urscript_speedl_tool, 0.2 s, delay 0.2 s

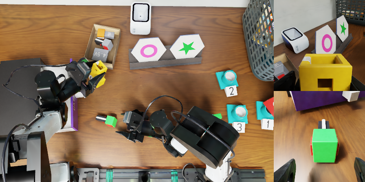R -43 862 168, -90 37 23, 24 0 97, 66. L -123 727 330, 74 17 65, 65 6 -76, 51. Camera 900, 2 94 33, 100 -2 0

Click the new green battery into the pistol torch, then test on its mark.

speedl(in_tool([0.006, 0.002, 0.078, -0.06, 0.03, 0.03]), a=5) # right
rq_move(82) # right
speedl(in_tool([0.000, 0.000, 0.000, 0.00, 0.00, 0.00]), a=5) # left
rq_move(225) # left
